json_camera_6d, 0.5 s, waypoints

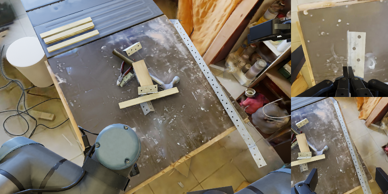R 275 -131 460, -11 -6 99, 99 -7 10, 87. L -53 178 636, -3 32 95, -38 -88 28, 2. Camera 779, 6 -44 -90
{"right": {"position": [0.275, -0.131, 0.460], "rotation": [-0.063, -0.996, -0.065, 0.992, -0.069, 0.104], "gripper": 0.087}, "left": {"position": [-0.053, 0.178, 0.636], "rotation": [-0.923, 0.355, -0.145, -0.383, -0.879, 0.285], "gripper": 0.002}}

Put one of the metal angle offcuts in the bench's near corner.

{"right": {"position": [0.275, -0.131, 0.460], "rotation": [-0.063, -0.996, -0.065, 0.992, -0.069, 0.104], "gripper": 0.088}, "left": {"position": [-0.060, 0.277, 0.665], "rotation": [-0.867, 0.423, -0.264, -0.495, -0.794, 0.352], "gripper": 0.000}}
